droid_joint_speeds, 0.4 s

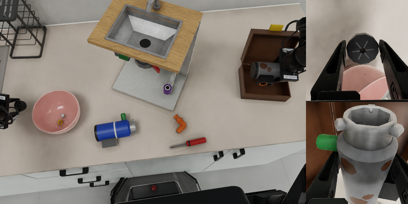R joints -16 129 -87 34 3 85, 416 -447 89, 26 0 -97, -95 20 -25, 56. L joints 19 123 -58 -5 -20 -58, 415 420 66, 54 -18 -82, 78 -26 57, 38. Camera 54 20 763, 41 -6 -91, -14 -99 0

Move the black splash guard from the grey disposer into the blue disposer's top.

[-0.02, 0.10, 0.15, -0.22, 0.08, 0.01, 0.57, 0.00, 0.00, 0.00, 0.00, 0.00, 0.00, 0.74]
